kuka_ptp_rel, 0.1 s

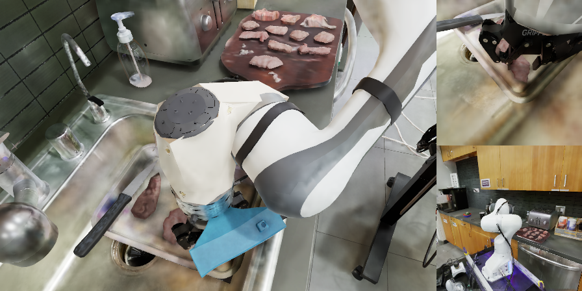R joints 55 74 6 -54 -8 127 89, 398 655 -110, -1 0 -100, -47 -88 1, 62. Camera 252 797 422, 39 -49 -78, -83 -56 -7

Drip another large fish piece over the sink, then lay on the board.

PTP_REL {A1 0.13, A2 0.13, A3 -0.11, A4 0.39, A5 -0.05, A6 -0.32, A7 0.07}
GRIP(20.4)
